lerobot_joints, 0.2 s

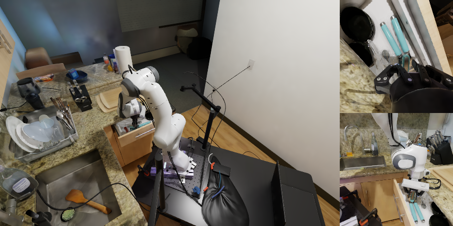R joints -10 24 -15 -138 19 160 -66, 426 -230 79, 0 1 -100, -39 92 1, 44. Camera -231 586 1134, 28 -69 -67, -93 -37 0
{"j1.pos": -10.2, "j2.pos": 24.3, "j3.pos": -15.2, "j4.pos": -137.9, "j5.pos": 19.3, "j6.pos": 160.3, "j7.pos": -66.4, "grip.pos": 50}

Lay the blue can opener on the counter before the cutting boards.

{"j1.pos": -11.4, "j2.pos": 26.2, "j3.pos": -13.8, "j4.pos": -137.2, "j5.pos": 20.4, "j6.pos": 161.8, "j7.pos": -67.5, "grip.pos": 50}
